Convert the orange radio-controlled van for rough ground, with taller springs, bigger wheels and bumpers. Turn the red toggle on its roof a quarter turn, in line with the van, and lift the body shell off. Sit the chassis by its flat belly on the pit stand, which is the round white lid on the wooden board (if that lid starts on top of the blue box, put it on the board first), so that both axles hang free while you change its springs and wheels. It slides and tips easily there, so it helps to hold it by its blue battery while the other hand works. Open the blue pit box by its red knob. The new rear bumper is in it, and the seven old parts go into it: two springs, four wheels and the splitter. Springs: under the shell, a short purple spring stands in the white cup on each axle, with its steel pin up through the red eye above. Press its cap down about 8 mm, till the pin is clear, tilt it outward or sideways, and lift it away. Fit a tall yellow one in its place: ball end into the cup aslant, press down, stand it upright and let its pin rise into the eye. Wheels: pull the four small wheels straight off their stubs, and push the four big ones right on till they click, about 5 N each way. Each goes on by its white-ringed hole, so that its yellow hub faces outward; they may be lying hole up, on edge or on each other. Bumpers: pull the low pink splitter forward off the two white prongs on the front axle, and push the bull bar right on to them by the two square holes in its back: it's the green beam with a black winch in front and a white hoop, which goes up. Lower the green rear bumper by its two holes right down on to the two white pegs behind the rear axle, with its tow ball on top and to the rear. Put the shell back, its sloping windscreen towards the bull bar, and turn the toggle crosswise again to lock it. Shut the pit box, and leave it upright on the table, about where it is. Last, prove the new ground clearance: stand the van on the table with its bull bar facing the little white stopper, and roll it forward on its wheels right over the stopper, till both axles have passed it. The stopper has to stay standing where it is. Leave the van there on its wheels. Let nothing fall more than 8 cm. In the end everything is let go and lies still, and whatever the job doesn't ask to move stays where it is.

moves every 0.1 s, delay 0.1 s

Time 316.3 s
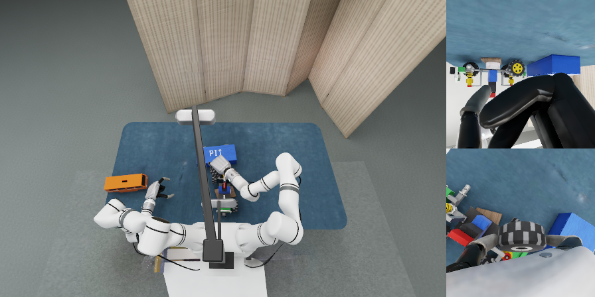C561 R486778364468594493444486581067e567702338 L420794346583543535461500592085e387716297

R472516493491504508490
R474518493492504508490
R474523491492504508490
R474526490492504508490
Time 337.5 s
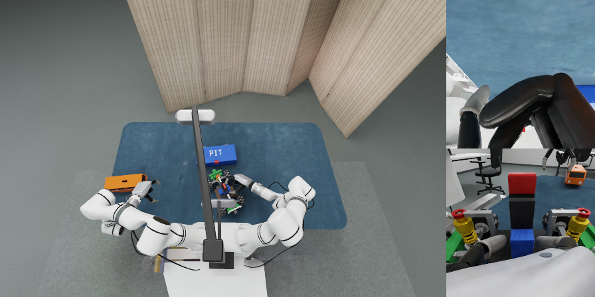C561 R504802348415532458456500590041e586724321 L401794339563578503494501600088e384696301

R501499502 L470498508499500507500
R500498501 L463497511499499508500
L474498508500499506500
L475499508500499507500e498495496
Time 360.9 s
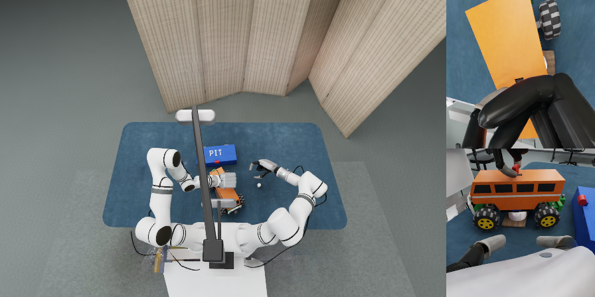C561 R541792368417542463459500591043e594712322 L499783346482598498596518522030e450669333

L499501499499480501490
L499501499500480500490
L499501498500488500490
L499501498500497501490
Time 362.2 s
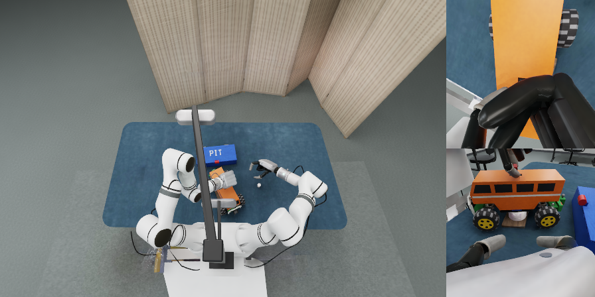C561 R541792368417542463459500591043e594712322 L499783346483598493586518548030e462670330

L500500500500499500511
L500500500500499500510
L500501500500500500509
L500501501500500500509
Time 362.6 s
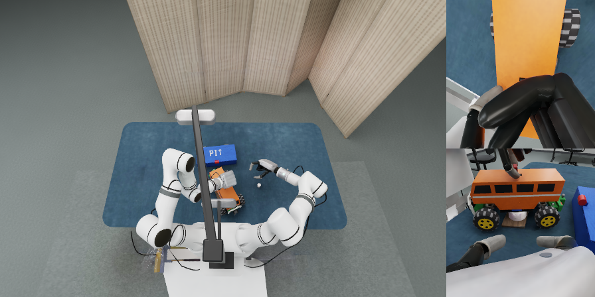C561 R541792368417542463459500591043e594712322 L499783346483598492586519548043e462670330

R492497497506495497540 L500501501500500500509
R485494494513491495540 L500501500500500500509
R481490493515489496529 L500501500500500500509
R482491493515489495515 L500501500500500500509
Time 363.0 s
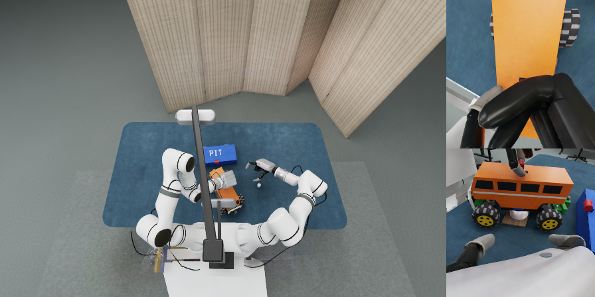C561 R537792366423551462451491587080e593710323 L499783346483598492586519548043e462670330

R482491493515489495508 L500500500500500500509
R482491493514490495500 L500500500500500500509
R482492493514489495500 L500491501500500500509
R482491493514489496500 L499482501500500500509
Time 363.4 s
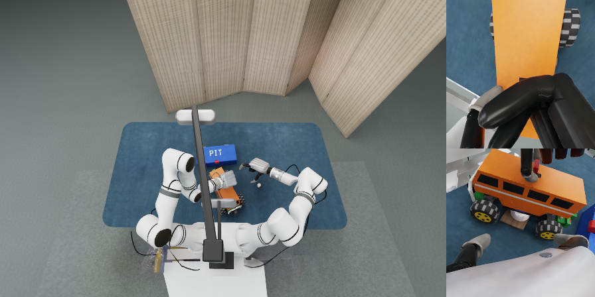C561 R530789363434566463437478574088e592707325 L499782345483598492586519548045e461669330

R485492494513491496500 L490483512501500499506
R487493495510493497500 L481487524
R489494495509493497500 L472492528
R493497497506495498500 L482493521
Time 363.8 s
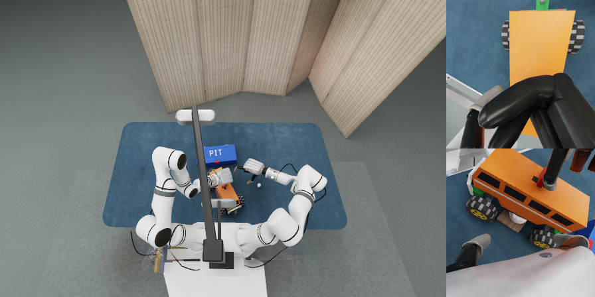C561 R524786361442575468427470561088e591705326 L492778349482598491586520547050e454664330

R493496497506495498500 L482493521
R491496497509494497500 L478492524
R488494495509493497500 L471492529
R492496497506496498500 L481494521
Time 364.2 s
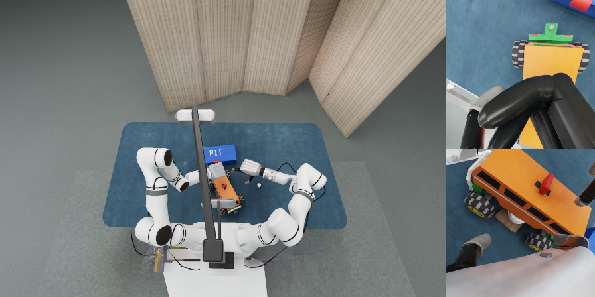C561 R521785359448581472421466551088e590703327 L483777356482598490586520548050e442662330

R493496497506496498500 L481494521
R492497496508494496500 L477493524
R489495496509493496500 L471492530
R492496498506495498500 L481493521
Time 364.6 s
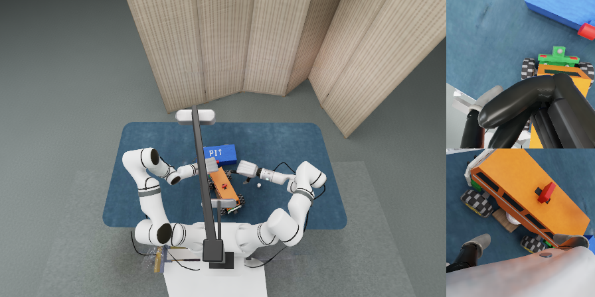C561 R518784358452585477417465542088e589701329 L474776362482598490585520548050e432661329

R493496497506495498500 L481493521
R491496496509494497500 L479492523
R489495495509493497500 L471491529
R493497497506495498500 L480493521
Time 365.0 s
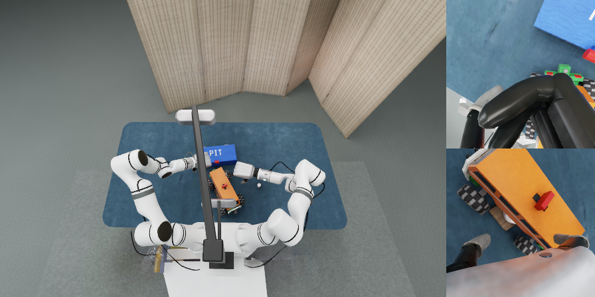C561 R513782356458589484412464529088e588699330 L464775370483598489585520548050e422662327

R491496496509494497500 L492495512
R488496494514491495500 L501496505
R485494492514489495500 L502496504
R486495493514489494500 L502496504
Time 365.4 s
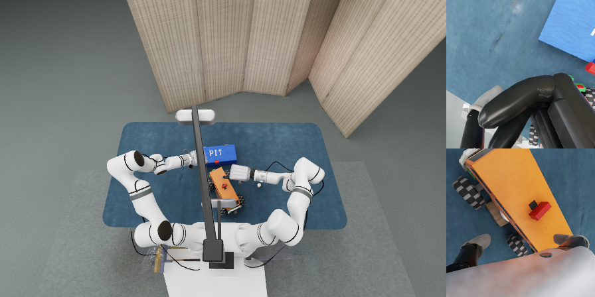C561 R509781354464593495407465513088e586696331 L460774373482598491585520548050e419662326

R487495493515489494500 L502496504
R488496492515489494500e499491501 L501496503
R490498492515489494500e499492501 L501498502
R491498493515489495500
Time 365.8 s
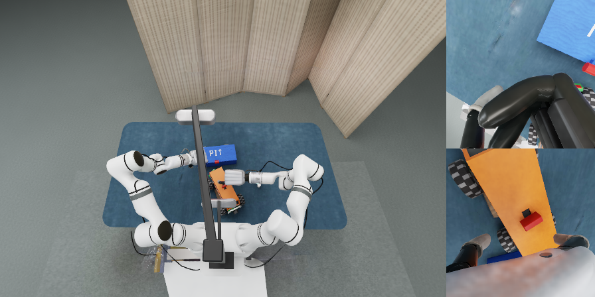C561 R504780351471595511404472491088e584692333 L460773374483598492586519548050e419662325

R492499493514489495500
R493499493514490494500
R497500495509494496500
R498501495508494497500
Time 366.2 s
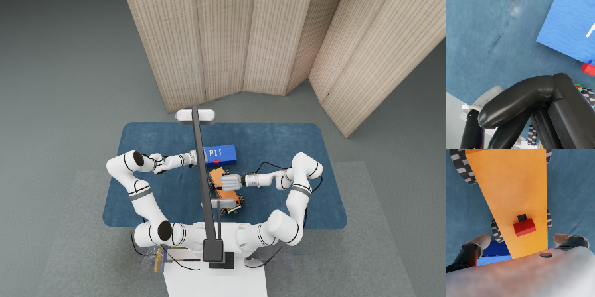C561 R501779348475593526405483472088e582689333 L460773374483598492586519548050e419662325

R498502496512491496500
R498501495509493496500
R499501496509493496500
R499502495512491495500
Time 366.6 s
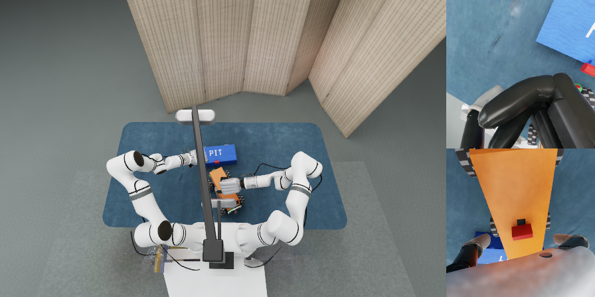C561 R500780347477591535408491462088e582688334 L460773374483598492586519548050e419662325

R500502496509494497500
R500501498503498499500
hold
hold
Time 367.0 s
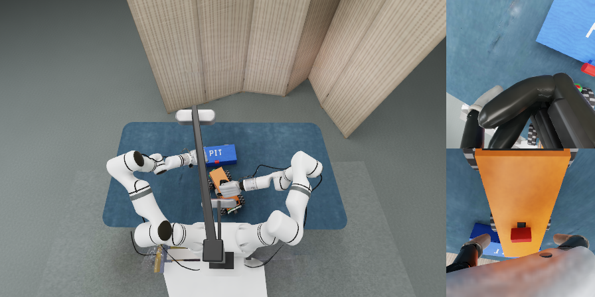C561 R500781346477587544411499454088e581688334 L460773374483598492586519548050e419662325

hold
R500506500
R500512500
R500514499
R499512499
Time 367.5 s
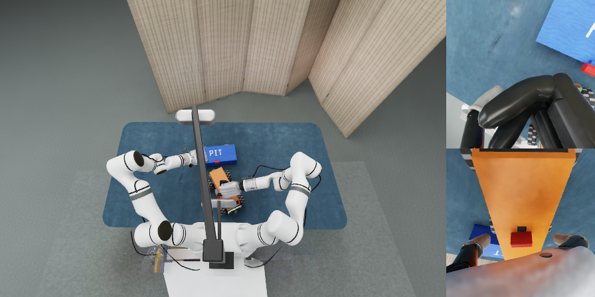C561 R500783346477587544411500454089e581690334 L460773374483598492586519548050e419662325

R499506499
R500505499
R501507500
R501508500
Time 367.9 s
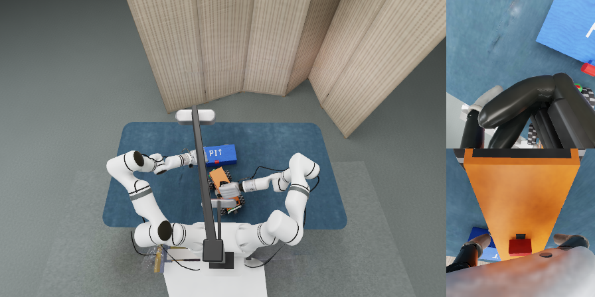C561 R499786346477587544411500454089e581693334 L460773374483598492586519548050e419662325

R500508499
R500507499
R500505499500500500460
R500502500500500500460
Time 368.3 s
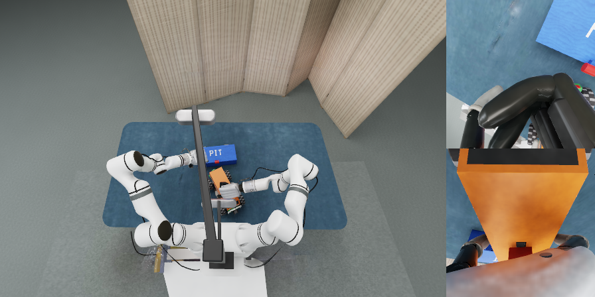C561 R499789346477587544411500454083e580695334 L460773374483598492586519548050e419662325

R500501500500500500460
R500501500500500500460
R500501500500500500460
R500501499
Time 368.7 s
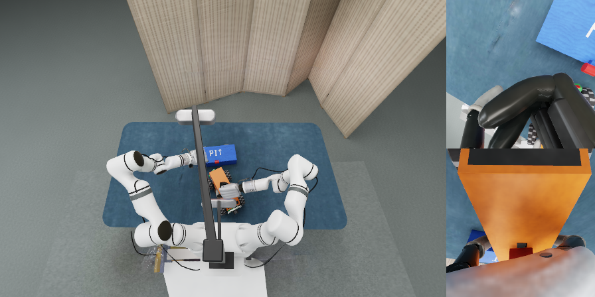C561 R499789346477587544411500454078e580696334 L460773374483598492586519548050e419662325

R501501500
R501501500
hold
R501488500
R501476500
R501467503500501501490
R500464506
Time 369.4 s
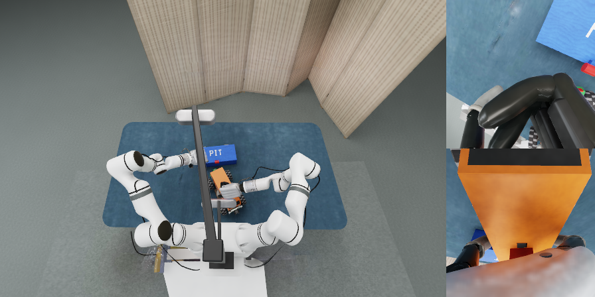C561 R501785345479588543411501454078e581691334 L460773374483598492586519548050e419662325

R508469514501504502490
R516474522502506502490
R522478525501508502490
R513484517501505502490
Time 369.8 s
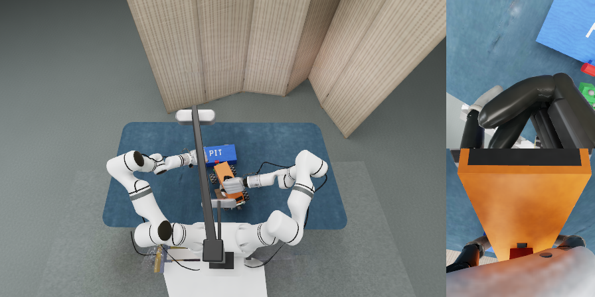C561 R507777351483588544408502461078e584682332 L460773374483598492586519548050e419662325

R513486517502505503490
R518486520501506503490
R524486527501508502490
R515488519502505502490
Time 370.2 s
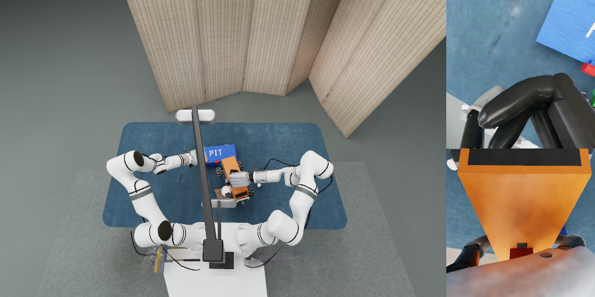C561 R514774357486588545405501468078e587679329 L460773374483598492586519548050e419662325

R513489518502505502490
R518490522501506503490
R525491528502508502490
R516491519502505502490
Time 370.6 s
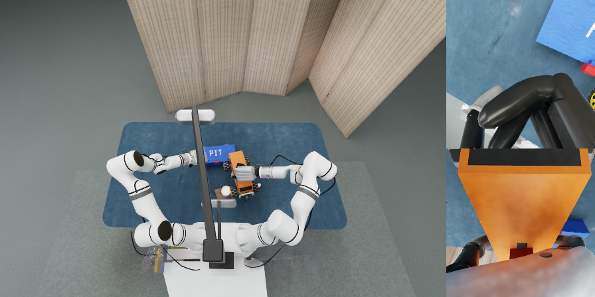C561 R524773366491588547402501478078e589678328 L460773374483598492586519548050e419662325

R513491518501505502490
R517491523501506502490
R525493528502508502490
R516492520502505502490
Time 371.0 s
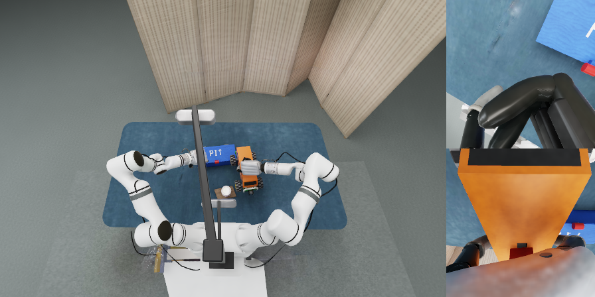C561 R533773374495588547401502487078e591678327 L460773374483598492586519548050e419662325

R513494518502505502490
R516495522502506503490
R523497527502508502490
R514495519502505502490
